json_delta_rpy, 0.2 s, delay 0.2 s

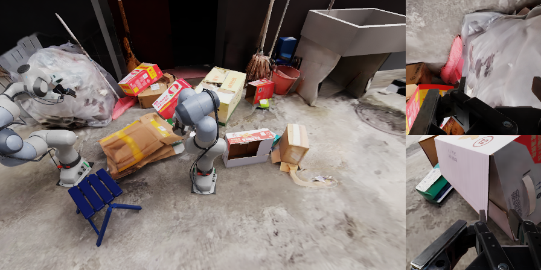R 222 -548 202, -13 -91 -39, -93 25 -27, 36. L 351 536 410, 51 -1 -86, -2 100 -2, 88. Camera -719 -481 1163, 70 2 -71, 5 -100 2

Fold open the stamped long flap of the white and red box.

{"right": {"position": {"x": -0.2, "y": -0.5, "z": 0.0}, "rotation": {"roll": 0.0, "pitch": -0.1, "yaw": 0.1}, "grip": 0.41}}
